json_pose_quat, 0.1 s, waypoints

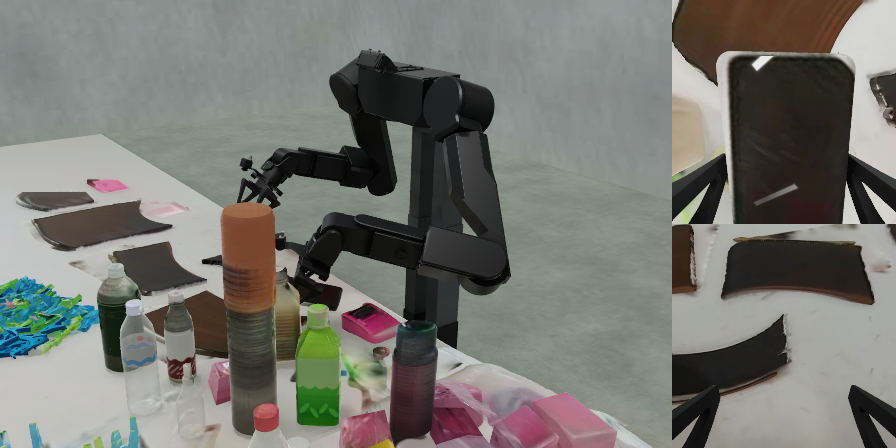R 381 -350 139, 71 0 -70, -1 -100 0, 99. L 487 129 107, 29 -39 -87, -58 -80 16, 88. Base. Camera 1204 1428 800, -50 -80 -34, -85 53 0
{"right": {"position": [0.381, -0.350, 0.139], "rotation": [0.001, 0.923, -0.003, 0.386], "gripper": 0.099}, "left": {"position": [0.487, 0.129, 0.107], "rotation": [0.149, 0.925, -0.283, 0.205], "gripper": 0.088}, "base": [0.000, 0.000, 0.000]}

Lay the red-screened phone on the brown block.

{"right": {"position": [0.382, -0.350, 0.139], "rotation": [-0.006, 0.923, -0.005, 0.386]}, "left": {"position": [0.521, 0.102, 0.101], "rotation": [0.143, 0.908, -0.342, 0.198], "gripper": 0.078}}
